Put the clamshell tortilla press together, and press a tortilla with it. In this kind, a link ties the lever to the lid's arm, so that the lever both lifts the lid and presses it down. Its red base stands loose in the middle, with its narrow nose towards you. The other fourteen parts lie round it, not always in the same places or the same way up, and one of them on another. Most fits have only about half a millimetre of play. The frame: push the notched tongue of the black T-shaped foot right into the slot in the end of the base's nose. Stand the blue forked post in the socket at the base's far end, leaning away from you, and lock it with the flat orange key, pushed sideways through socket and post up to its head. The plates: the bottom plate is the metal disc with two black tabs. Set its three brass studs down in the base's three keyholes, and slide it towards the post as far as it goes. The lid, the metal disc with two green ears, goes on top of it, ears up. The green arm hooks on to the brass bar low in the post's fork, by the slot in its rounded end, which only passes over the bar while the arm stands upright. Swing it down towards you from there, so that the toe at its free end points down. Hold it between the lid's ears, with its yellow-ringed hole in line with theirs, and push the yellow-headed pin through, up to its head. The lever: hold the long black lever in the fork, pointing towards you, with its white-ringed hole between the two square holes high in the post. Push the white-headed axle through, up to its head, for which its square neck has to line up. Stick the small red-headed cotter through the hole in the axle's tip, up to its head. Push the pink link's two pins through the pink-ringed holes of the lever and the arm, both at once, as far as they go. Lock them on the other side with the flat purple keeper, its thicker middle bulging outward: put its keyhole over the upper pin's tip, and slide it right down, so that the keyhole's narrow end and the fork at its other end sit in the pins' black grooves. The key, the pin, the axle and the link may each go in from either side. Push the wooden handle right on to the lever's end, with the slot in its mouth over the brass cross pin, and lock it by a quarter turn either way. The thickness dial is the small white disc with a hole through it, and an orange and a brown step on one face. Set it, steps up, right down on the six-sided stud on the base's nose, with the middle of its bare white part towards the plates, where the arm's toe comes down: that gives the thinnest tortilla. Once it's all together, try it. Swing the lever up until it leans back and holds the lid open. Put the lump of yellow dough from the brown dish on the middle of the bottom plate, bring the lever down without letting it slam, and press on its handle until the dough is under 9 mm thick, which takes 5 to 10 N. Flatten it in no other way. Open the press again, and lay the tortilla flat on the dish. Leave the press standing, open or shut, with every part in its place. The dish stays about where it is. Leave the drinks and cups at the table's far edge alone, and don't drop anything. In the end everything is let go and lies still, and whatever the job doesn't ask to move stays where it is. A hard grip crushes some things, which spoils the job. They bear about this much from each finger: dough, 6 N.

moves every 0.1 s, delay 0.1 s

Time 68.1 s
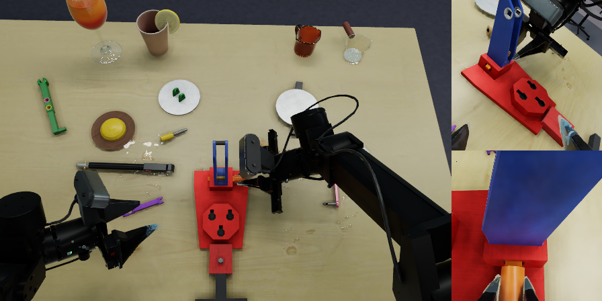C565 R509681317421561499500501600016 L468658291585534541552456427068

R495497500501499503490
R496497499
R497498499
R498498499
R498498499
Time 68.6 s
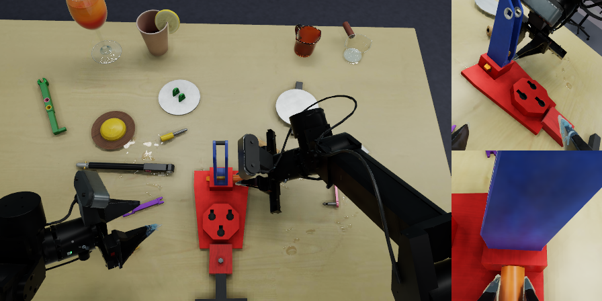C565 R508681317420560499499500600016 L468658291585534541552456427068

R498498499
R498498499
R498498499
R498498499
R498498499
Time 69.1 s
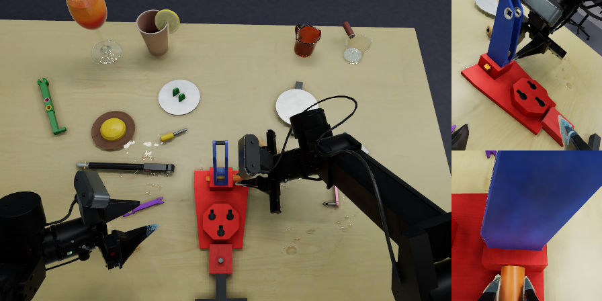C565 R508681317420560499499500600016 L468658291585534541552456427068

R499498499
R499498499
R499498499
R499498500
R499498500
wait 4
R500500500 L504499506501503501500
R502502501499501499490 L507498511502506502500
R502502501499501499514 L513497519504510503482
R502502501500501499514 L517498523505514504482
R503501502500501499512 L521499526506516504488
R511511505500503493500 L523501525506518503500
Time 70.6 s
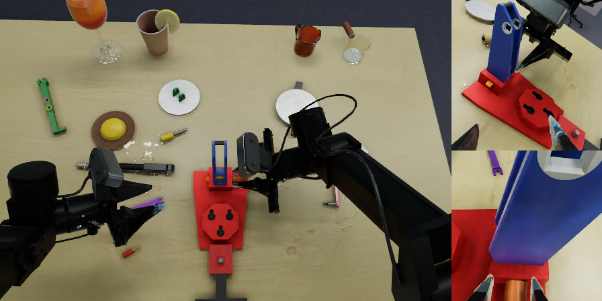C565 R505677316416554497496500600028 L473658301588536531544462419053

R521512506500504491500 L525503524506518502500
R528510505499505491500 L525505522506518502500
R534505505499505490500 L526507520507518500500
R536502505499505490500 L526508517507519499500
R534503505496507488506 L527510514507519498500
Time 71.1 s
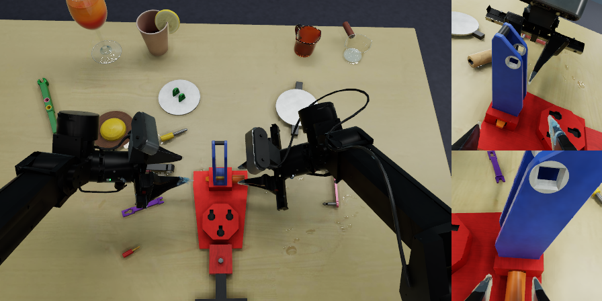C565 R509673316415553497497501600029 L485660314593536510520473406052

R531505506493509486506 L527511512507519497500
R527509509490513483500 L517507505504512497500
R527512511487516480500 L506502497500505498500
R527514513485519478500 L500495497
R527515513485520478500 L500494498
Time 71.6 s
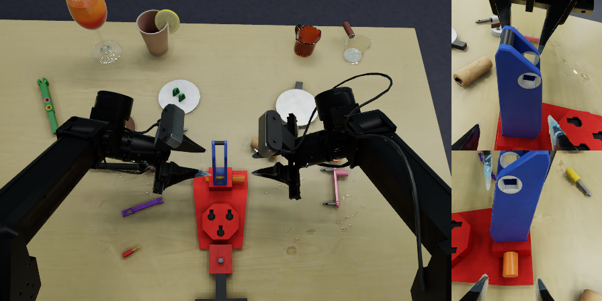C565 R515666319419559500508511599034 L492665319594535495502479402052

R527517512485521478500 L500495498
R528518512485521478500 L500495498
R529519512485522478500 L500495499
R529520512486523479500 L500496499
R529520512487523479500 L500497500
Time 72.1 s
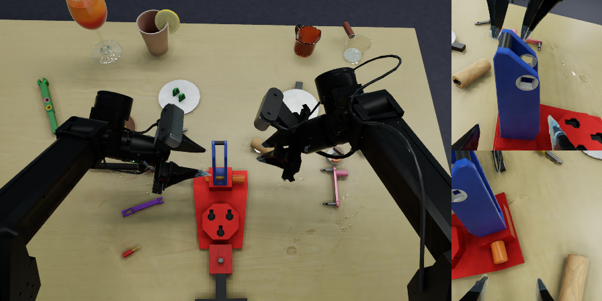C565 R519662324431572506534525591034 L493664319594534494501479402052

R530519513487523479500
R531519513488524479500
R532519512489524479500
R532519513490524479500
R532519513490525480500
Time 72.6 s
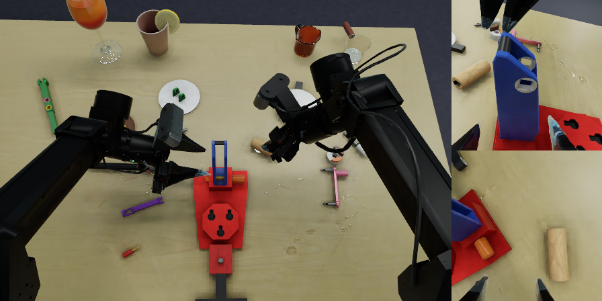C565 R522661329445583511561531573034 L493664319594533494501479402052

R533520513491526480500
R533520513492526480500
R533519513493526480500
R534519513494526480500
R535520513495526480500
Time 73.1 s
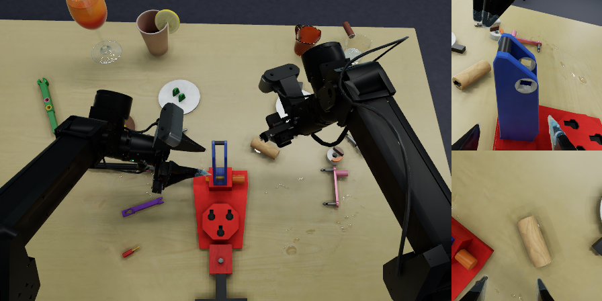C565 R526661333460590517583528547034 L493664319594533494501479402052

R535519513495527481500
R535519513496527481500
R536518513497527481500
R535518512499525481500
R535517511499523482500
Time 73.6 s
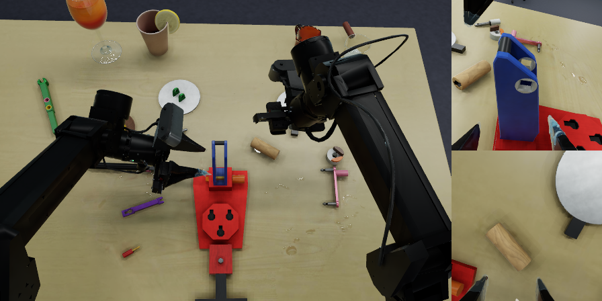C565 R530663338477595522597520517034 L493664319594533494501479402052

R533515511500520483500
R531514507500514485500
R531514506500514485500
R531513508500516484500
R532511511501518483500
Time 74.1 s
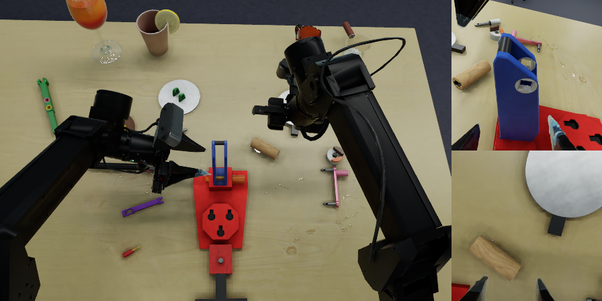C565 R532665341486596525599515498034 L493664319594533494501479402052

R531514507500515484500
R531514503499510485500
R529510503500507486500
R528509504500506487500
R527508504501505487500
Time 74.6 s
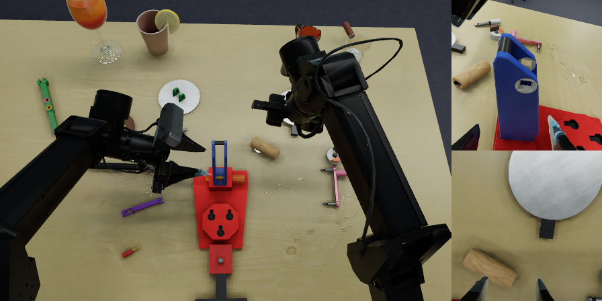C565 R533666342492596526599512488034 L493664319594533494501479402052

R527509504501505487500
R524506504501504488500
R519498506503504491500
R514500503501503493500
R509505500499502495500
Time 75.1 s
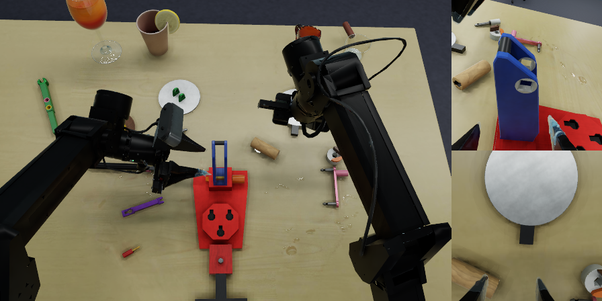C565 R538667343500596527599504484034 L493664319594533494501479402052

R504504499499501497500
R502501500
hold
R500498501
R500496502
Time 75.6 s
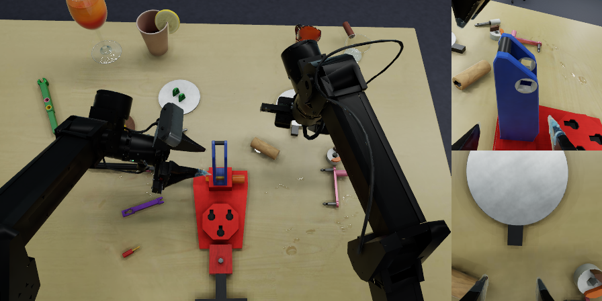C565 R540669343504597525599500483034 L493664319594533494501479402052

R500496501
R500497500
hold
hold
hold
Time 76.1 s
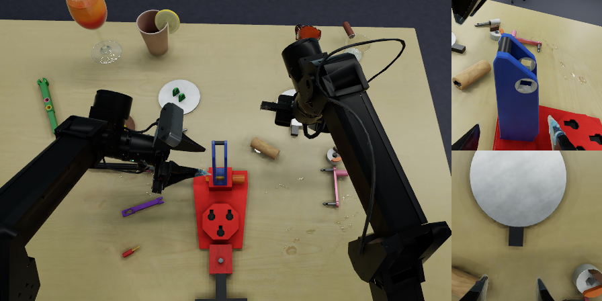C565 R540668343504596526599501483034 L493664319594533494501479402052

hold
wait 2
R500514504
R501525507500499500500
R501522508
R501517508
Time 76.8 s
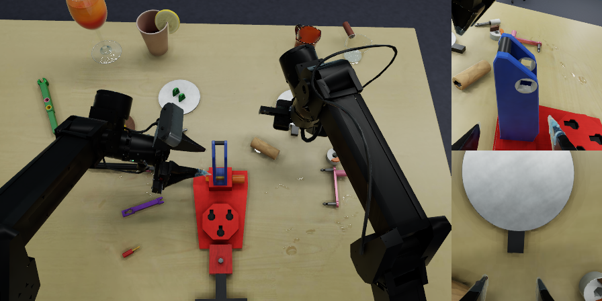C565 R540674344504597525599500483034 L493664319594533494501479402052

R501516507
R501518505
R501515505
R501510504
R501512502
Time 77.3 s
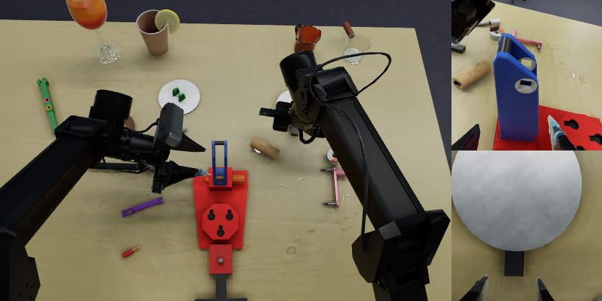C565 R540679347504596528598501482034 L493664319594533494501479402052

R501514501
R501515502
R500515502
R500514502
R500512501
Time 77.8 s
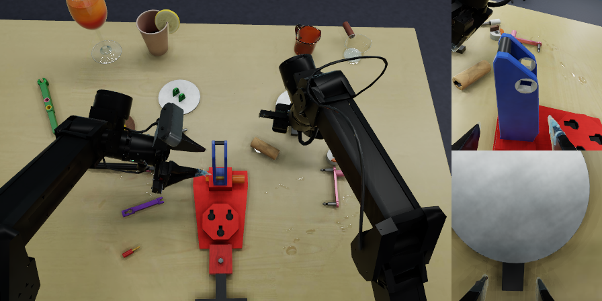C565 R540682348504596527598501482034 L493664319594533494501479402052

R500509501
R501507500
R501506499
R500505499
R500505500
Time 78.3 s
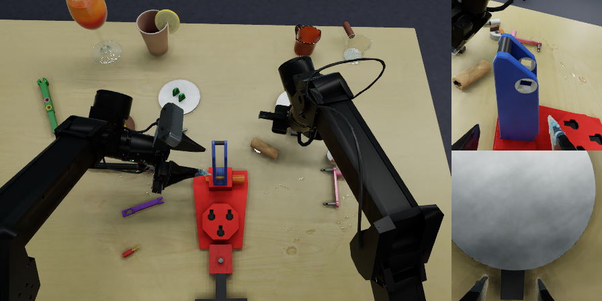C565 R540684348504596527598501483034 L493664319594533494501479402052

R500503500
R500502499
R500502499
hold
hold
R500501499499499500466
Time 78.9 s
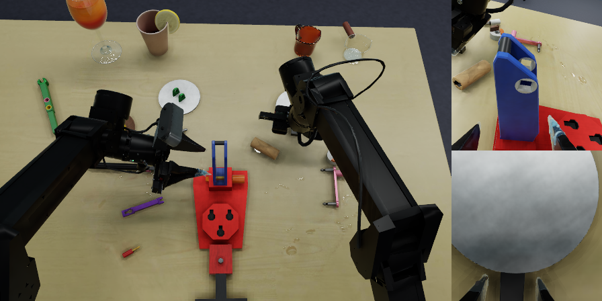C565 R540685348504596527599501483034 L493664319594533494501479402052

R500501499500499500466
R500500500500499500479
R500499501500500500485
R500499500500500500485
R500500500500500500485
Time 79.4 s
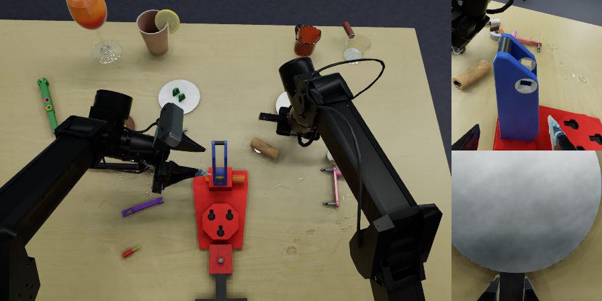C565 R540685348504596526599501484016 L493664319594533494501479402052

hold
hold
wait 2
R500494499 L500499500500501505500
R500489498 L500498500500501510500
R503480494500499500490 L500502499500502514500
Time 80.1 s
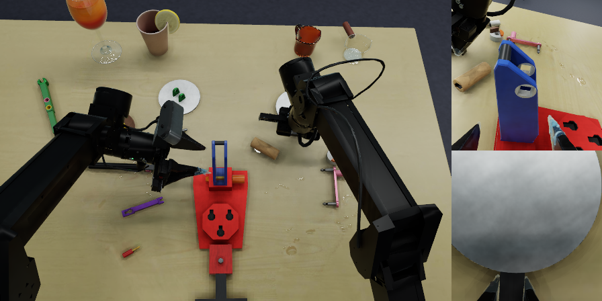C565 R541685347504597525599501484016 L492661320593535494501480402052

R504474491501498500490 L500508498499502516500
R509473481501494499490 L499509497498502512500
R512474474502490499490 L498509498499501507500
R509482481502491500490 L498509499499500503500
R508486481503489500490 L498508500
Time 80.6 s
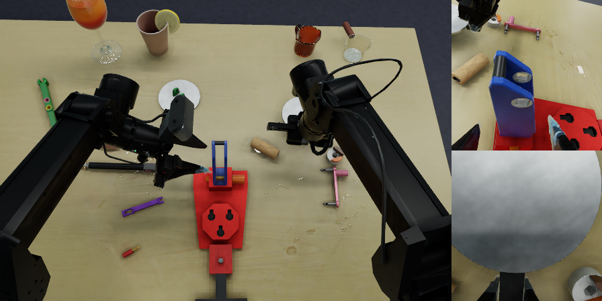C565 R544677337503597522600499492016 L493660319588547491501479402052

R508489474502485500490 L499508500
R506489476501486500490 L499507501
R503487478502483500490 L499506501
R502489473502480500490 L499504500
R500491480501486500490
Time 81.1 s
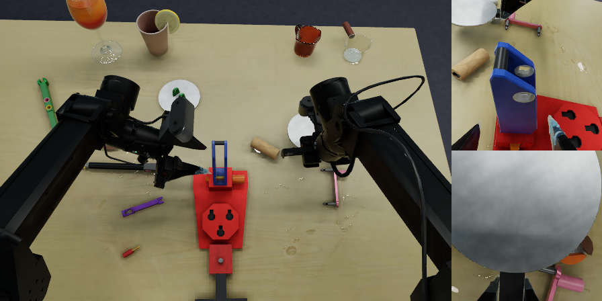C565 R549674324499598521599498513016 L493662319587549491501479402052

R497491483502485501490
R497492478501482501490
R495491470500477501490
R493491472501476501490
R490493474501476501490
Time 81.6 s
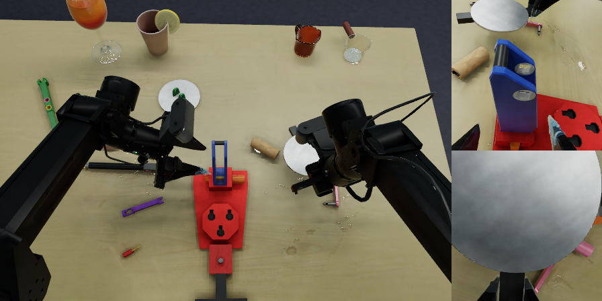C565 R549671311493598517592499540016 L493662319587549491502479402052

R488494476501476501490
R486494478501476501490
R485494479501476501490
R483495480501476502490
R482496480501476502490
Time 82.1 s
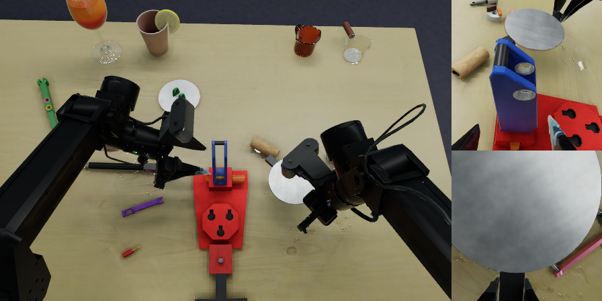C565 R545670300487598513572500570016 L493662319587549491502479402052

R480497482501476503490
R478498484501476503490
R475498486501476503490
R473498487501476503490
R470499490500476503490
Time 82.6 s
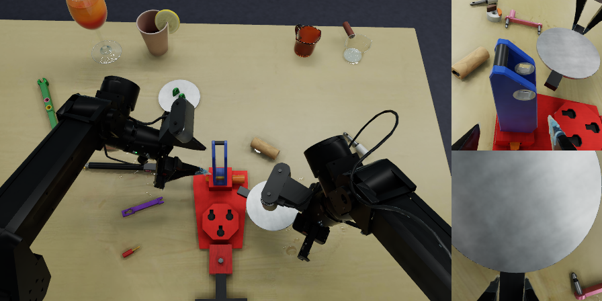C565 R537670292482598508542500591016 L493662319587549491502479402052

R468500492500477504490
R465502498501478504490
R465503501501480504490
R472502503501485504490
R477503504500490503490
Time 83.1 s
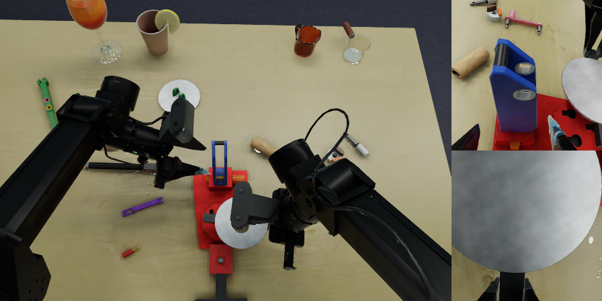C565 R524671290477597502511500599016 L493662319587549491502479402052

R481504505500493503490
R482505504500494503490
R485504503500494503490
R488501503500496503490
R491502502500498503490
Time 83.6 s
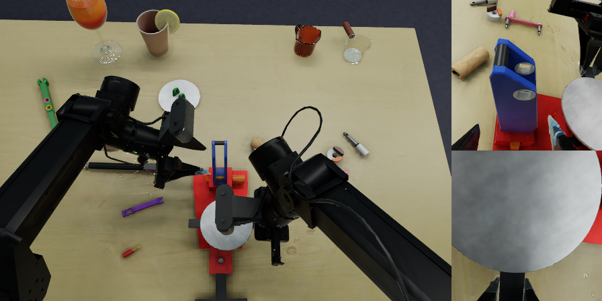C565 R518674292477597500501500600016 L493662319587549491502479402052

R493504501500499503490
R493506500500499503490
R494507499499498503490
R494507499499498502490
R494504499
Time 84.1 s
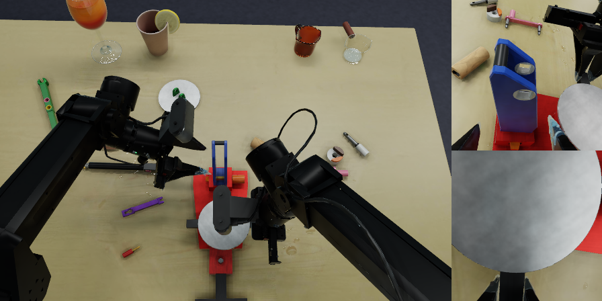C565 R517676292476597500500499600016 L493662319587549491502479402052

R495501499
R495500499
R496500499
R496500499
R496499499
R496499498
R497499499
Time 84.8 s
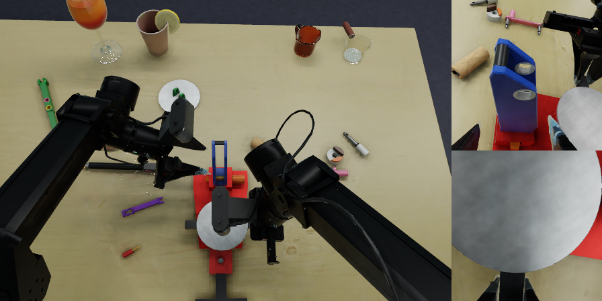C565 R516677292475597500499500600016 L493662319587549491502479402052

hold
hold
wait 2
R500501500 L506503499
L511506499
R500502500 L513506499
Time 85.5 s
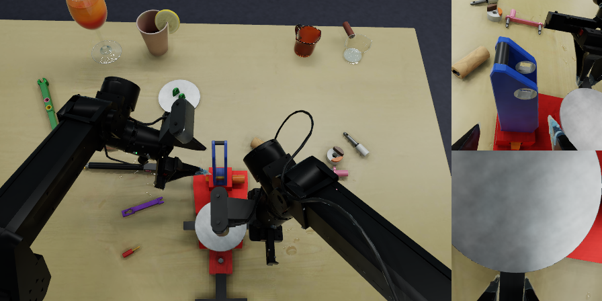C565 R515677292474597500499500600016 L493663319587549491502479402052

R500502500 L512505498
R500502500 L509504499
L507503500
L508503500
L508504499
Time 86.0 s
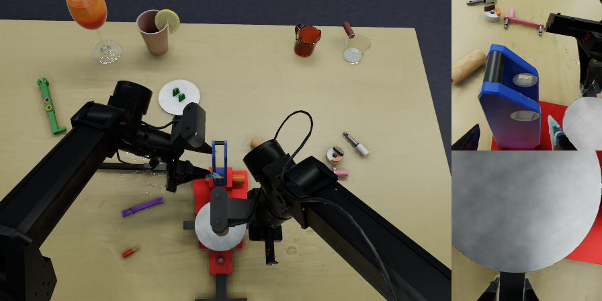C565 R515678292474597500499500600016 L498666319587549491502479402052

L508503499
L506503500
L503501500
hold
hold
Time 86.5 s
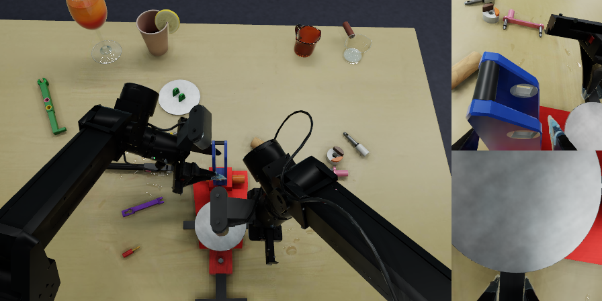C565 R515678292474597500499500600016 L500667318587549491502479402052

L501500500500500500460
L501500500500500500460
L501500500500500501461
L501500500500500501465
L500500500500500500465
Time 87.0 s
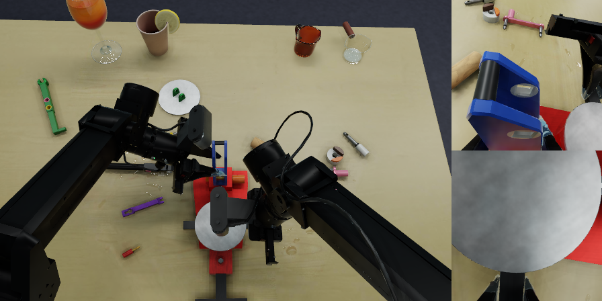C565 R515678292474597500499500600016 L500667318587549491502479402036

L500500500500500500465
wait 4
R500501499
R500502499
R500504500
R500506501
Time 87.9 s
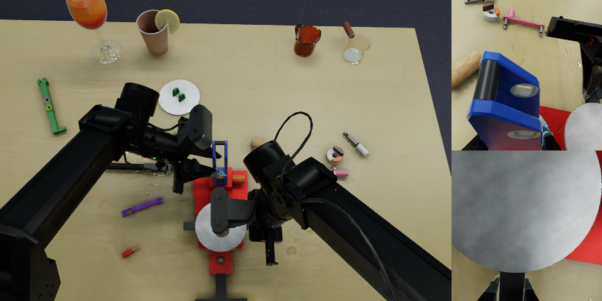C565 R515678292474597499499500600016 L500667318587549491502479402036

R500505500
R500505500
R500506500
R500505500
R500503500
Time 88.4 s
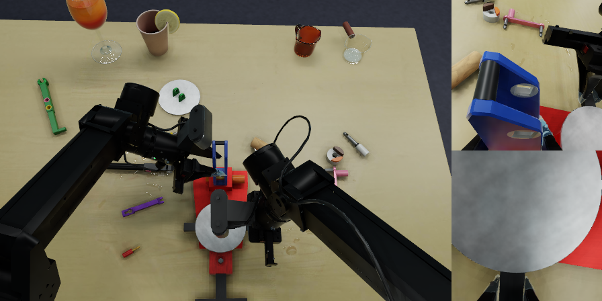C565 R515681292474597500499500600016 L500667318587549491502479402036

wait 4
R501500501 L501500499
R501500503
R501500504 L501500499
R501500507 L501500498499500500490
R501500509501501500490 L501499498
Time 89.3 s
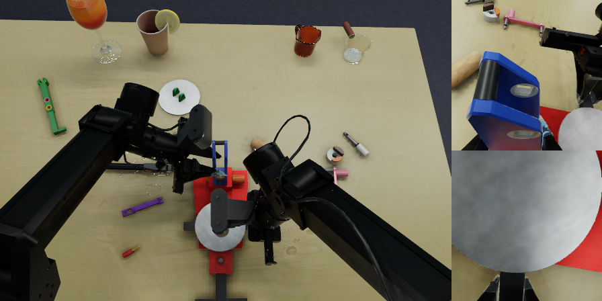C565 R515681293474597499498500600016 L500667318587549491502479402036

R501500508 L501499498
R500499509 L501499498
R501499512503502500490 L501500498
R501499514504503500490 L501500498
R501498516505504500490 L501500498
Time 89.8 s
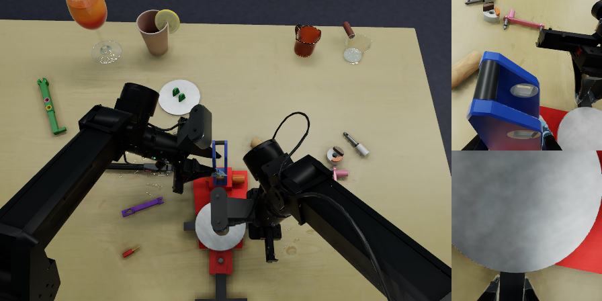C565 R515681293474597498496501600016 L500667318587549491502479402036

R501498518506505500490 L501500498
R502497520507505500490
R502497523508506500490
R503496523509506500490
R503496520508505499490
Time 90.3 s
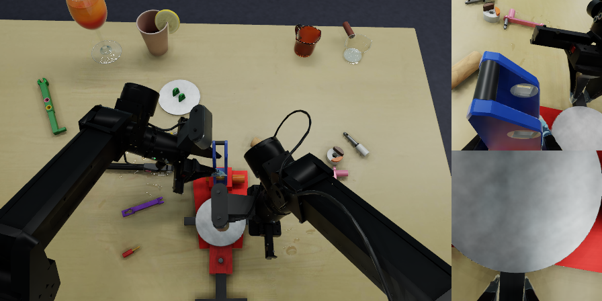C565 R515681295474596500498500600016 L500667318587549491502479402036

R503495523509505499490
R503495525510506499490
R503494527511506499490
R503494529511507499490
R504494531512507499490
R504494531512507499490
R504493531513507499490
R504493531513507499490
R504494532513507499490
R504494532513507499490
R504493532513507499490
R504493531513507499490
R504493532513507499490
R504493532513507499490
R504494531513507499490
R503495526510506499490
R502496520508504499490 L500499500
R501497514506503500490 L500500501
R501498509504502500490 L500499501
R500499504502501500490 L499499502501500500490
R499500499500499500490 L499499502
R499500499500499500514 L499500502501500499514
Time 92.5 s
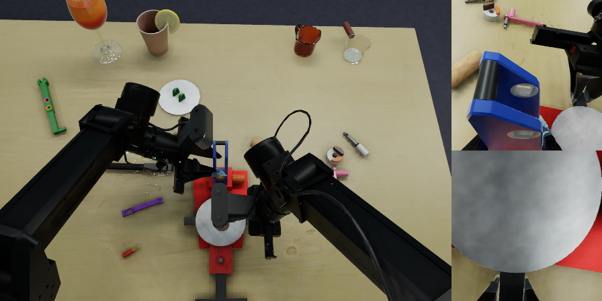C565 R515681295474596500499500600016 L500667318586550491502479402036

R500500500500500500514 L499500502501500499514
R500500500500500500512 L499499502501500499512
L498498507503499499500
L498498507503499499500
L498498506
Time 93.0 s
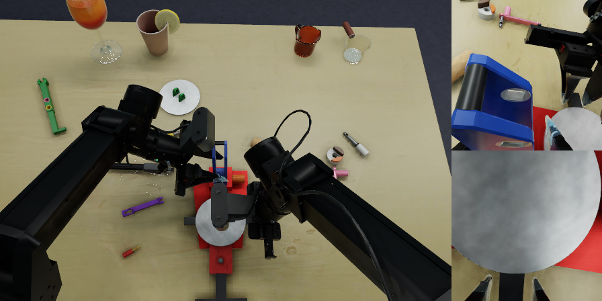C565 R515681295473596500499500600029 L501667317586550490502477403047

L498499504
R501498500 L499499503
R502497500
R503491500 L498499501
R505486500 L498499501
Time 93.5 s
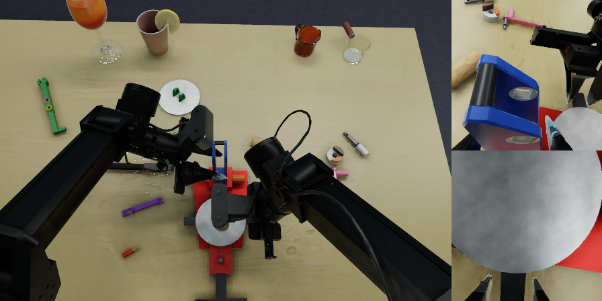C565 R515681295474596499499501600029 L500667318586549491502479402047

R506478500 L492496501
R507473500 L488493501
R508471501499499503500 L481489502
R510473501497499505500 L478485503
R511476502495498510540 L476489510501498501500
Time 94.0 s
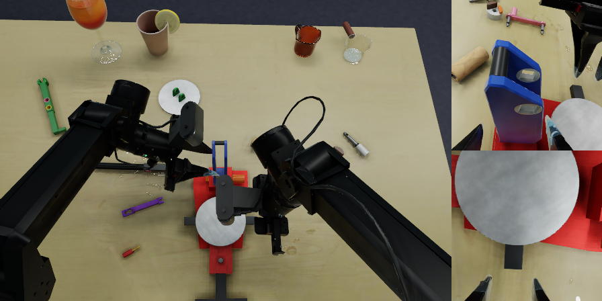C565 R517672295472596498499502600029 L495665319586550492503479402047

R510477502493496514540 L476494516502495503500
R508480502494496515528 L478505525503491504500
R506484501494496515509 L480514532504488506500
R505488500495497513500 L484516532504488507500
R504487501496497514500 L485517533503487506500
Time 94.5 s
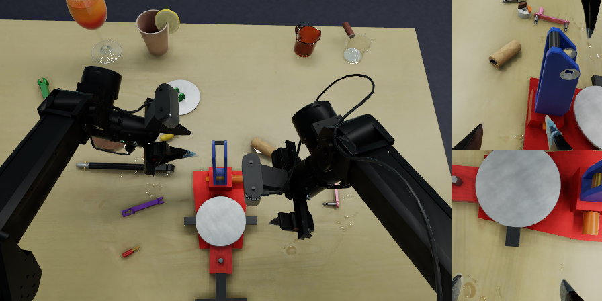C565 R522663298454588489495510599069 L485662329585552504514485402047

R505486502497498514500 L484518535503485505500
R504487501497498513500 L484517533504485505500
R505486502498499514500 L483517535504484504500
R505485502499500516500 L484516537505484503500
R504486502499500515500 L485514533505485502500
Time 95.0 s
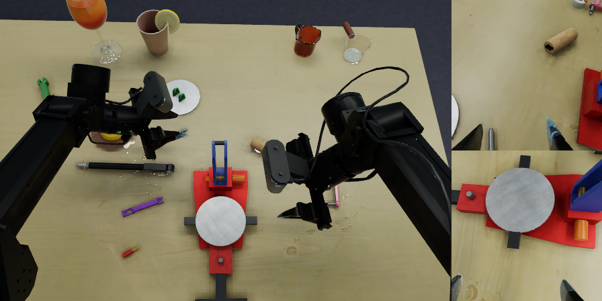C565 R525658300437576484492514599069 L478668343580555524534491406047

R505487502500500514500 L484514533504485502500
R504487501500500514500 L485513532504485501500
R503487501500501514500 L485512531504485501500
R502491500500500509500 L489509522503489501500
R501493500500500507500 L491508518503491500500
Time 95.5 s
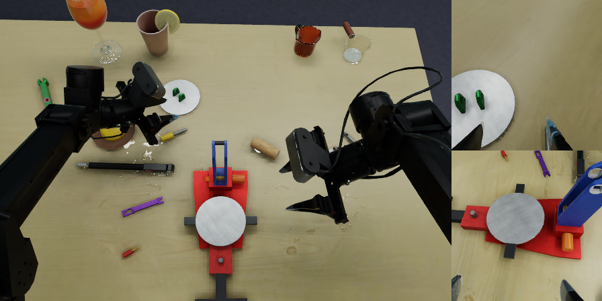C565 R527653302423562486491512599069 L472673355573554543552497415047

R501493500500501507500 L492508516503492500500
R501492501500501508500 L491508517503492500500
R502493501501501507500 L491507515502492501500
R500494500501501506500 L493506513502493501500
R500495500500501505500 L493506512502494501500
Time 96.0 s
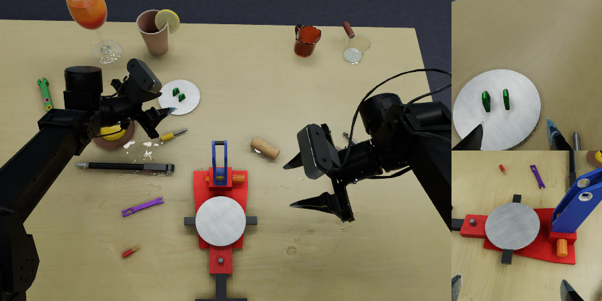C565 R528651302417555487492511599069 L469674360570551551560498420047

R501493500501500505500 L493507512502494501500
R501492500501500505500 L493507512502494501500
R501493500501501505500 L493505511502494501500
R500494500500501503500 L495504508501495501500
R499496499 L495504506501496501500
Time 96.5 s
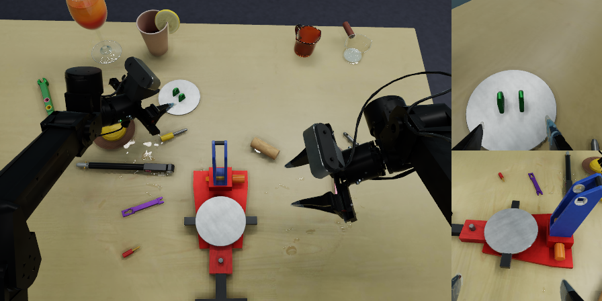C565 R529650303415551488492510599069 L468676363567549555564499423047

R499495499 L496504504500497501500
R499495499 L496504504500498502500
R499495499 L496504504500498502500
R499496500 L497504504501498502500
R500498500 L497503503
